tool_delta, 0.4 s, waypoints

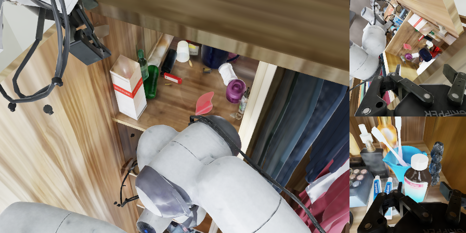R 65 1138 545, 42 46 78, 88 1 -48, 80. L -123 367 425, 27 88 40, -28 -32 91, 88. Camera 835, 0 82 57, 100 0 0

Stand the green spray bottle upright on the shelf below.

R508504447500473496499 L500500500500500500501
